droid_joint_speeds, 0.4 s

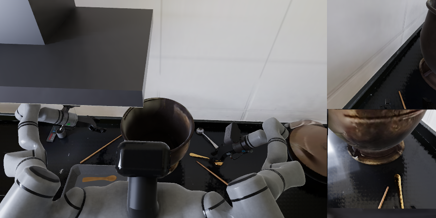R joints 33 88 -77 -38 -106 -86 83, 393 -284 40, 18 54 -82, 95 -32 0, 27. L joints -40 -92 54 43 117 87 -107, 489 256 128, 43 -58 -70, -80 -59 0, 66. Camera -202 -34 930, 71 -1 -70, 2 -100 3

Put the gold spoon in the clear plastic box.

[0.05, 0.08, -0.03, 0.12, -0.03, 0.10, -0.06, 0.58, 0.00, 0.00, 0.00, 0.00, 0.00, 0.00, 0.00, 0.00]
